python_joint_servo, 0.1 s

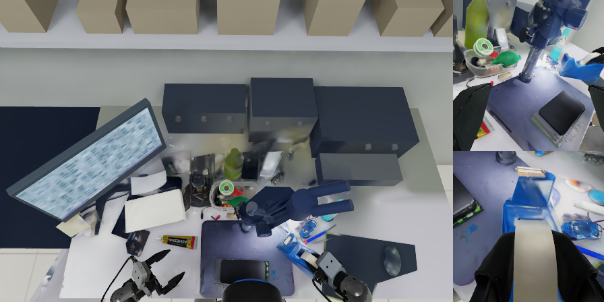R joints 37 -44 -33 -37 24 20 55, 161 -215 137, 56 55 -62, 73 -69 5, 26. L joints 48 60 16 -14 -70 -19 -63, 144 201 195, 60 -80 -9, -74 -59 32, 82. Camera 59 59 1129, 43 -1 -90, 0 -100 1
right.servo_j([0.652, -0.768, -0.583, -0.637, 0.411, 0.355, 0.960])
right.gripper.move(0.026)
left.servo_j([0.835, 1.040, 0.282, -0.237, -1.222, -0.331, -1.102])
left.gripper.move(0.082)

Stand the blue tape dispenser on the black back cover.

right.servo_j([0.515, -0.860, -0.418, -0.699, 0.355, 0.301, 1.047])
right.gripper.move(0.000)
